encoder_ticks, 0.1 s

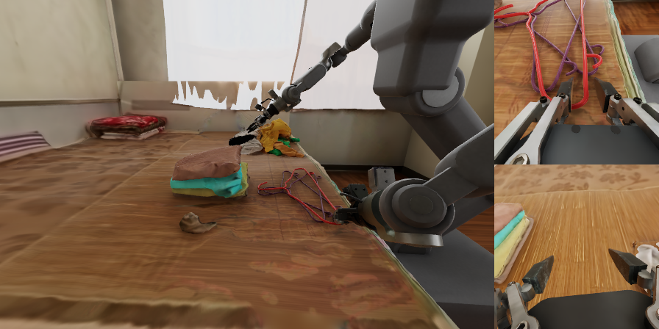R joints -26 22 -44 93 80 -3 20, 558 -350 177, 76 10 -65, 14 -99 1, 87. L joints 68 -47 -8 -65 -5 -36 62, 240 235 16, 6 -81 -59, -100 -5 -3, 31. Camera 473 792 364, 7 -95 -32, -100 -8 1
1756,2295,1544,3111,2958,2019,2271,87,2824,1516,1958,1303,1993,1636,2757,31

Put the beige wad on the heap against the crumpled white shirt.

1756,2295,1544,3111,2958,2019,2271,88,2831,1524,1956,1286,1985,1648,2758,32
